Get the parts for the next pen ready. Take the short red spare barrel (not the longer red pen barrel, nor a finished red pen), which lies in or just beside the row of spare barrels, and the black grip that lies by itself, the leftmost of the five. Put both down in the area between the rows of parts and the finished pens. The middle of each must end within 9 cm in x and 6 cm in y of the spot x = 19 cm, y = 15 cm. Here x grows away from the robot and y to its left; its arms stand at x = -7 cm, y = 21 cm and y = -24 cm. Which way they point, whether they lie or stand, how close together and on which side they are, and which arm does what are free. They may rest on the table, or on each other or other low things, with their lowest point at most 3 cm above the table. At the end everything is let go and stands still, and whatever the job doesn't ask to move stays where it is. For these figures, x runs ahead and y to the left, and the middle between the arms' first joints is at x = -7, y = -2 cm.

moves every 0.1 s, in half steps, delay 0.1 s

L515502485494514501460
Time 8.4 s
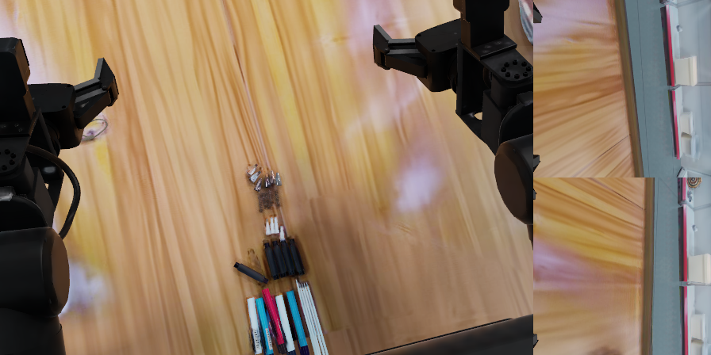C579 R545689341471559575594503534107e583652220 L440682325496554584600500505107e451653196

L528506471486528499460
L532506464483534503460
L532504464485534503468e420478493
L534504466487534503480e421476498
L532508466486534507490
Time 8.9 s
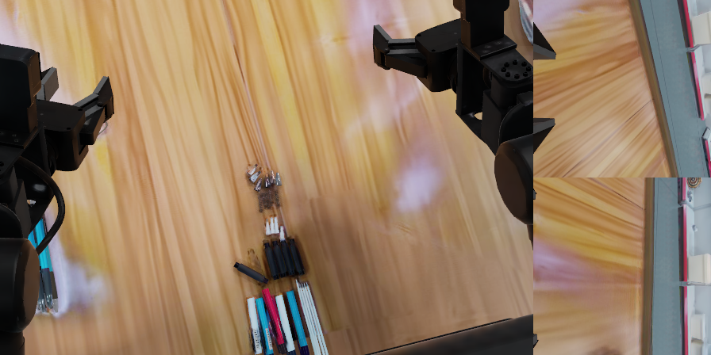C579 R545689341471559575594503534107e583652220 L447684317516564576598499479052e438650195

L536508465484534507500
L536506467484534507500
L534506466486534507500
L534508466486534507500
L534510464486534509500
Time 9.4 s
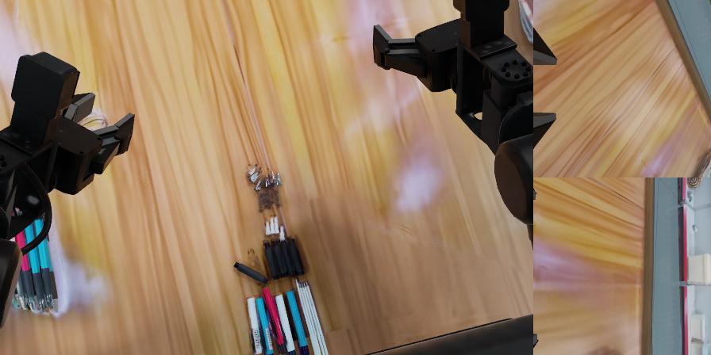C579 R545689341471559575594503534107e583652220 L456686308533574558587500451046e423644197

L534510466488534510500
L534510466490536510500
L532512466489536512500
L532512466489534512500
L532512466491534512500
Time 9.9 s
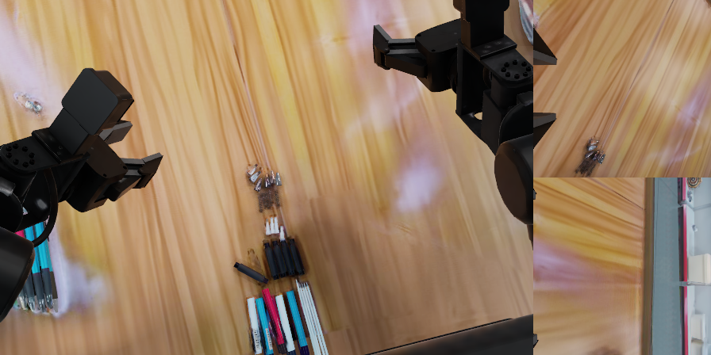C579 R545689341471559575594503534107e583652220 L465690298541583537567499426046e412636205

L532512466491534514500
L534512466491536514500
L532512466493536515500
L530514465495534515500
L534514466495534515500
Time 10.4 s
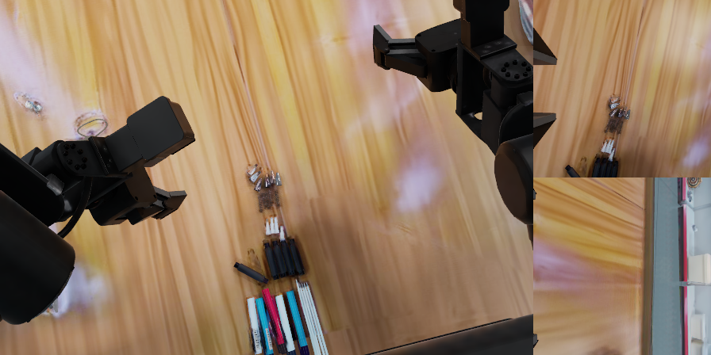C579 R545689341471559575594503534107e583652220 L473693289539591518542500409046e406631215

L534516466495536515500
L532516466497536516500
L532516466497534516500
L534516466497534516500
L534516466499536516500
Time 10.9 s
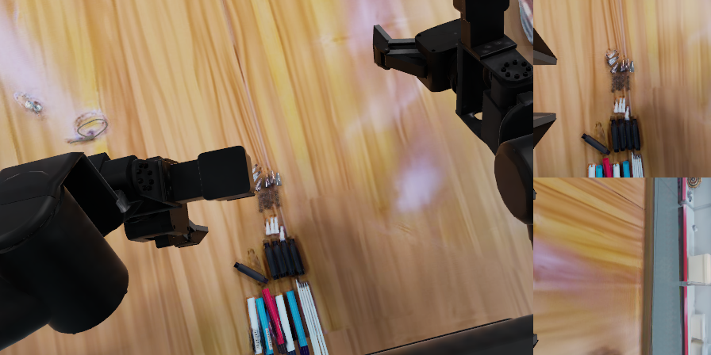C579 R545689341471559575594503534107e583652220 L481697280529596503512500401046e407628226

L530518465501534516500
L530520465501534516500
L530520465501534516500
L527520467503536517500
L525518470503532515500
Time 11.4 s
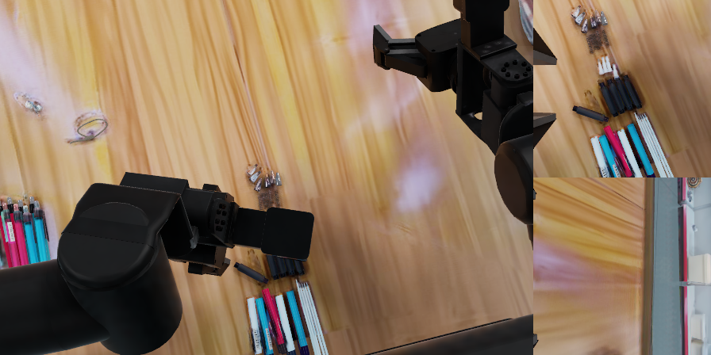C579 R545689341471559575594503534107e583652220 L489703271513599497478500403046e413627239

L522516474503526513500
L516514481504522511500
L509508488501512506500
L506506491501510504500
L508506491503510505500
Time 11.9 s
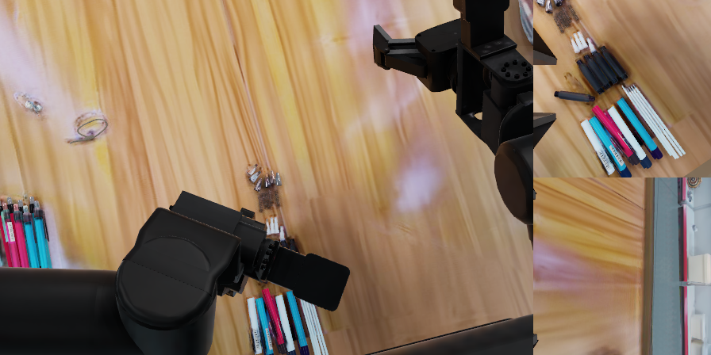C579 R545689341471559575594503534107e583652220 L493705266505600498463500407046e418627246

L508506489501512504500
L508506491501510504500
L508506491503510505500
L508508489503510505500
L504506493501508504500
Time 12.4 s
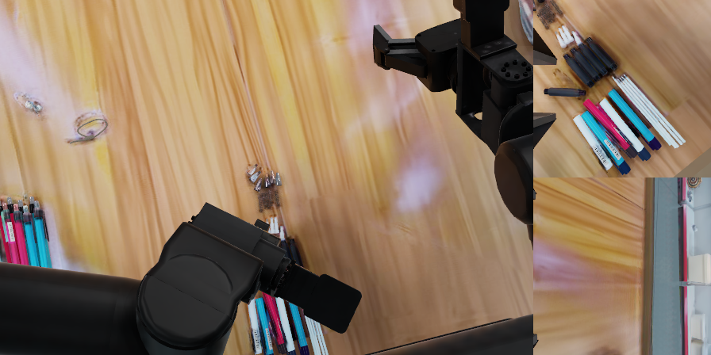C579 R545689341471559575594503534107e583652220 L495707264501600500454500411046e421627249

hold
hold
hold
hold
L500518500500498500476
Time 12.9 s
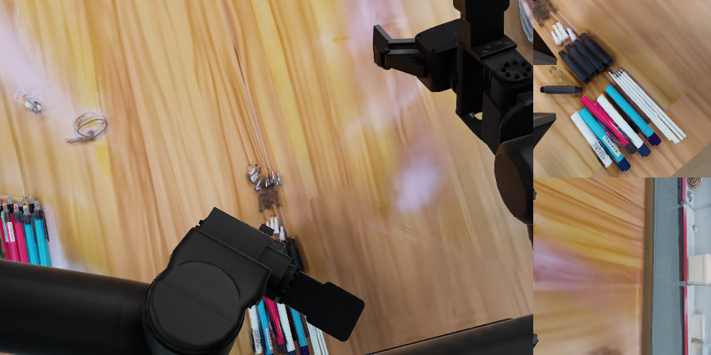C579 R545689341471559575594503534107e583652220 L496707263500600500452500412046e423627250

L498538498500496500476
L499540494498498500484
L501532494
L502520498
L502514498
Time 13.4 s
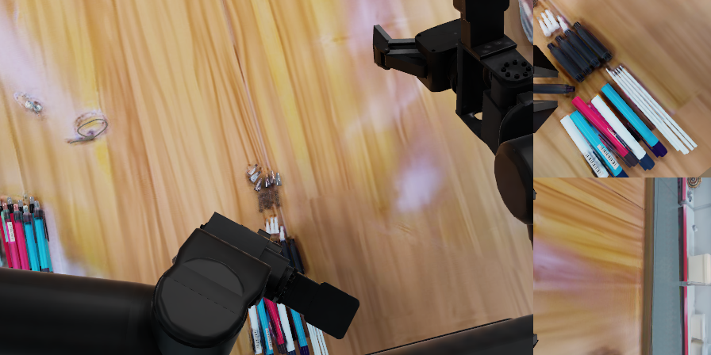C579 R545689341471559575594503534107e583652220 L495715263500600500453500412023e423630248

L504510501
L502506498
L502502498500500500486
L502502498500500500486
L501502496500500500491
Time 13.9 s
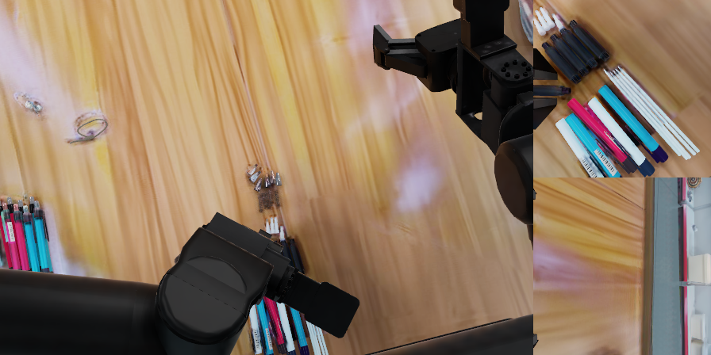C579 R545689341471559575594503534107e583652220 L495716263500600500453500412014e424630247

L499502496
L499502496
L499502496
L499502496
L499500496498500500491
L499500496498500500491
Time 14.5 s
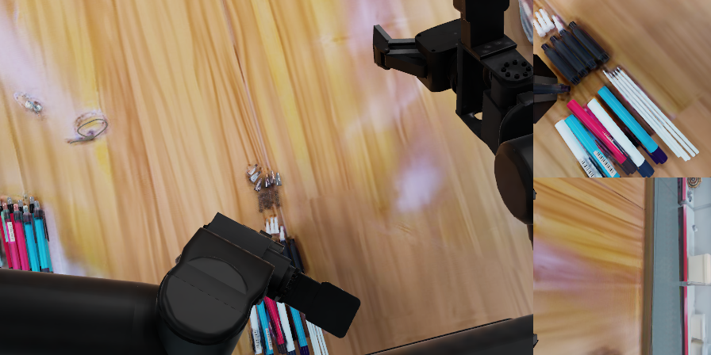C579 R545689341471559575594503534107e583652220 L496716263500600501453501412009e424630247

L499490496498500500492
L498480498500500500492
L500462502500500500492
L499450504
L501466506
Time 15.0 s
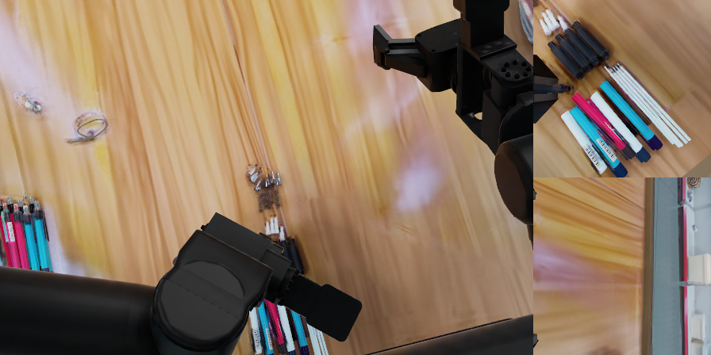C579 R545689341471559575594503534107e583652220 L495711262499600499453499412008e423629248

L501488504
hold
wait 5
L470496508
L442492512
L429492518502484500492
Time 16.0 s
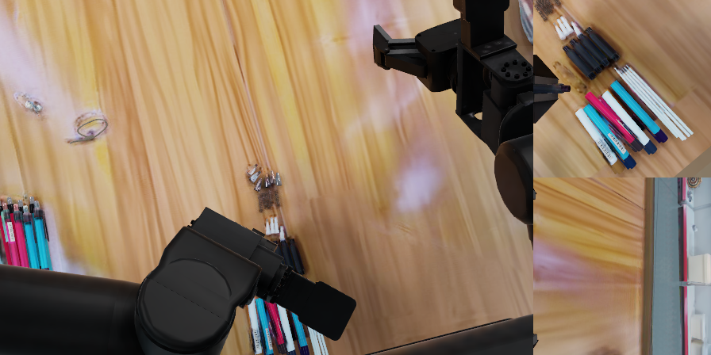C579 R545689341471559575594503534107e583652220 L491708263500600499453499412008e420626248

L431492518502470498492
L457494509500476498492
L458498508498476500492
L445498511498470500492
L453500511500476500492
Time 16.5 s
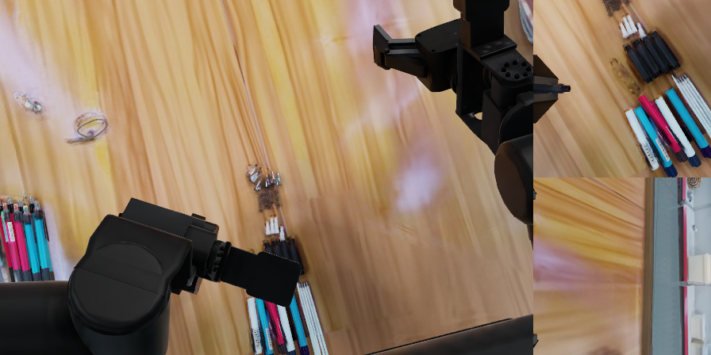C579 R545689341471559575594503534107e583652220 L476707267500600500472500404008e409623240

L457502509500476498492
L447506509500470498492
L453506509500476500492
L464514507500480500492
L466520507500480500492
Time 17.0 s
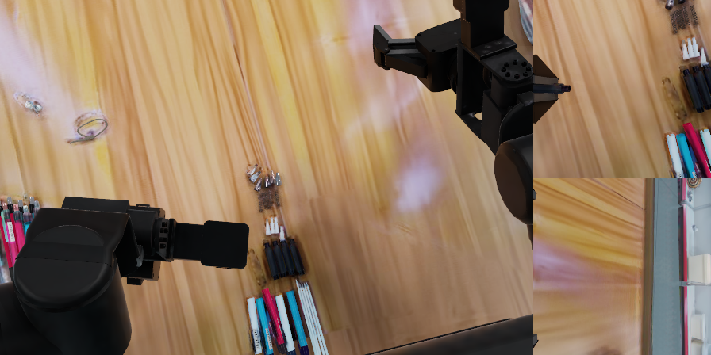C579 R545689341471559575594503534107e583652220 L464708270500600500494500400008e404621231

L464522505498480502492
L473518504500484500492
L485510503500490500492
L492512500
L496516501
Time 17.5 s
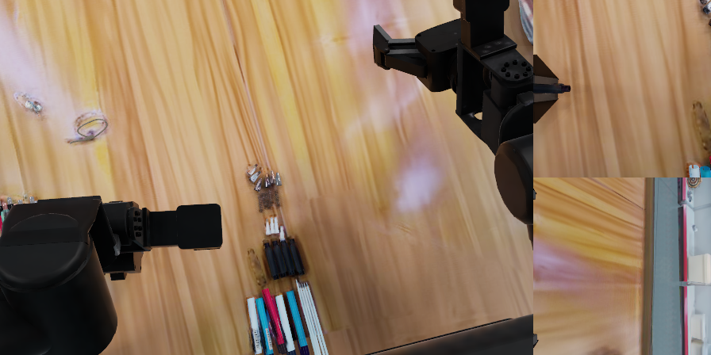C579 R545689341471559575594503534107e583652220 L458711271500600500507500400008e403623227

L496516501
L498514500
L498514502
L500514500
L502514500
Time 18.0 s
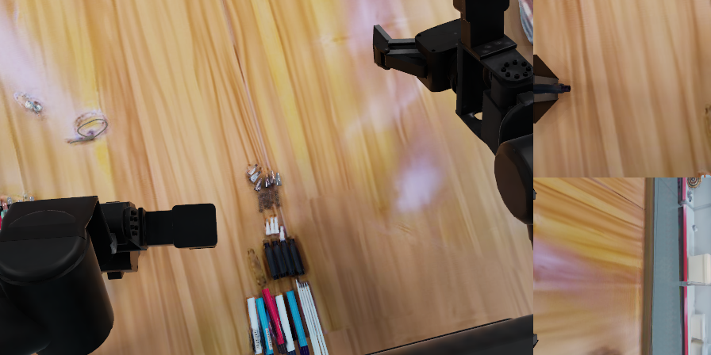C579 R545689341471559575594503534107e583652220 L456715271499600500507500400008e403623226

L504508499
L502504498
hold
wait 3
L502500500500500500520
L502498500500500500520
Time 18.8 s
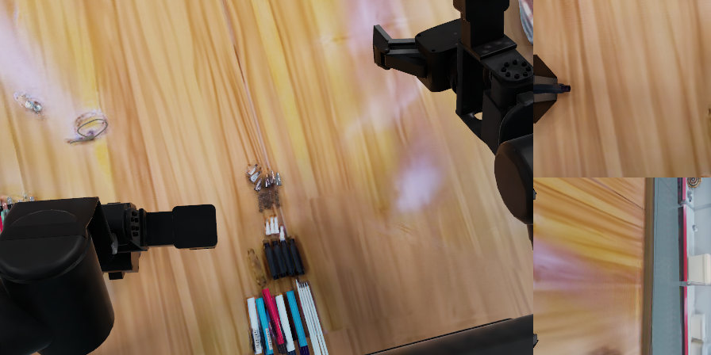C579 R545689341471559575594503534107e583652220 L456716271500600500507500400010e403624226

L507480497500500500516
L509462496500500500505
L531452486503498484540
L550452474504492470540
L560466466503490468540
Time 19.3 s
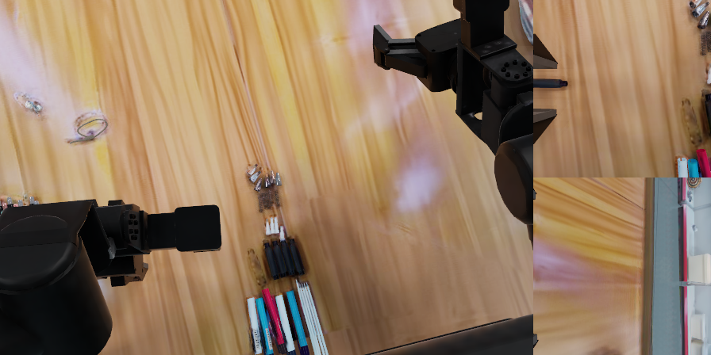C579 R545689341471559575594503534107e583652220 L461709269507600501509500400048e402622223

L564480466503492468540
L547490473503494478537
L543496472503494478523
L558498467504492472509
L543500470502494480500
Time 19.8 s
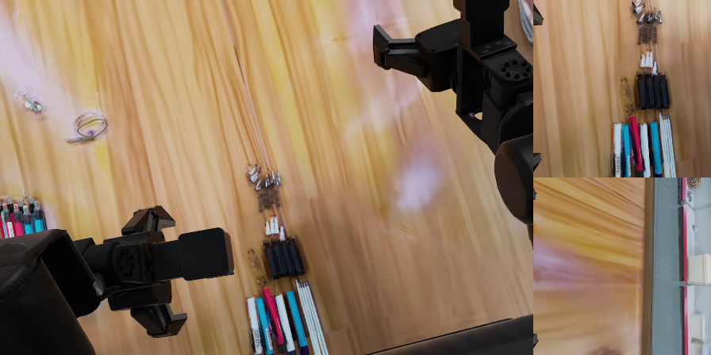C579 R545689341471559575594503534107e583652220 L476705262532595506516501401105e400623212

L545502471502494480500
L558502469504492472500
L543504468503494478500
L537508471502494482500
L545508473504494478500
